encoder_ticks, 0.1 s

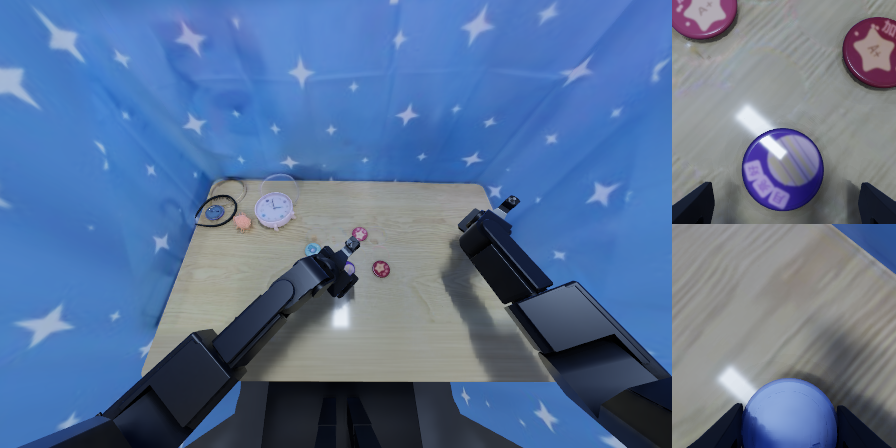R joints -11 28 23 -85 -41 -67 43, 518 -406 47, 37 -43 -82, -76 -64 0, 43. L joints 0 -15 -41 100 12 -7 -55, 404 1 47, 37 -44 -82, -76 -65 0, 69. Torso joints 32. Base. Camera 218 27 613, 50 -1 -87, -1 -100 1
1926,2362,2307,1081,1579,1287,2535,43,2048,1875,1577,3187,2179,1967,1423,69,32,0,0,2048

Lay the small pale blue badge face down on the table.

1926,2362,2305,1085,1576,1293,2528,0,2050,1875,1576,3180,2178,1967,1428,70,32,0,0,2048
